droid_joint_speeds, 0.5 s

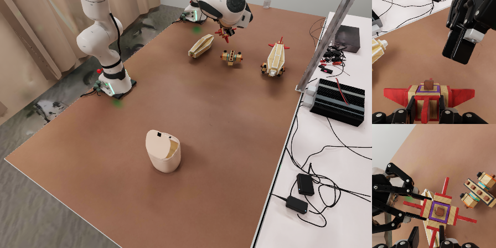R joints 0 15 21 -103 47 105 -54, 494 -140 331, -33 71 -62, 70 -26 -67, 30. L joints -61 16 10 -114 33 173 -44, 467 -72 300, 53 -47 -71, -62 -78 5, 31. Camera 861 -1146 848, -33 52 -78, 87 50 -3

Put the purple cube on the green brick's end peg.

[-0.03, 0.02, 0.04, 0.02, -0.02, 0.00, 0.00, 0.66, -0.40, 0.11, 0.29, 0.15, 0.74, -0.38, -0.26, 1.00]
